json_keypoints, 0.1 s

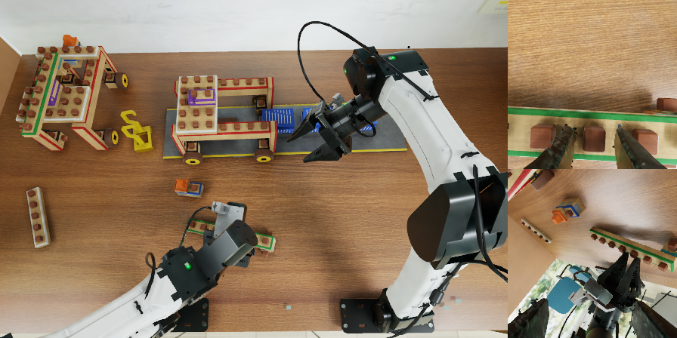R 332 -56 205, -21 72 -65, -57 -64 -52, 53. L 173 81 61, 46 -25 -85, -20 -96 18, 27. Camera 60 36 785, 36 1 -93, 0 -100 -1
{"right": {"points": [357.3, -142.5, 283.8, 352.7, -32.2, 224.1, 310.7, -78.8, 186.3]}, "left": {"points": [117.8, 111.5, 162.6, 168.5, 58.6, 64.8, 177.8, 103.5, 56.4]}}

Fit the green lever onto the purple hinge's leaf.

{"right": {"points": [357.5, -142.4, 284.0, 352.9, -32.1, 224.4, 310.9, -78.8, 186.4]}, "left": {"points": [117.7, 110.3, 160.6, 167.1, 58.8, 61.4, 177.4, 103.3, 54.2]}}
